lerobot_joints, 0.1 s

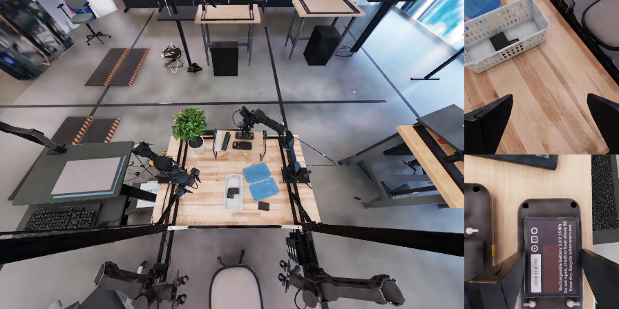R joints -40 126 124 -71 -11 -35, 297 -72 186, 3 34 -94, 100 -8 0, 50. L joints -32 57 58 -57 -1 -1, -136 245 232, -29 -47 -83, -85 52 0, 72. Camera -311 12 1051, 44 0 -90, -1 -100 -1
{"right_j1.pos": -40.5, "right_j2.pos": 125.9, "right_j3.pos": 123.7, "right_j4.pos": -71.2, "right_j5.pos": -11.2, "right_j6.pos": -35.1, "right_grip.pos": 62, "left_j1.pos": -31.8, "left_j2.pos": 57.0, "left_j3.pos": 58.1, "left_j4.pos": -57.0, "left_j5.pos": -0.7, "left_j6.pos": -1.0, "left_grip.pos": 90}

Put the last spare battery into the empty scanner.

{"right_j1.pos": -40.5, "right_j2.pos": 125.7, "right_j3.pos": 122.7, "right_j4.pos": -70.3, "right_j5.pos": -11.3, "right_j6.pos": -35.3, "right_grip.pos": 49, "left_j1.pos": -31.8, "left_j2.pos": 57.0, "left_j3.pos": 58.1, "left_j4.pos": -57.0, "left_j5.pos": -0.7, "left_j6.pos": -1.0, "left_grip.pos": 92}
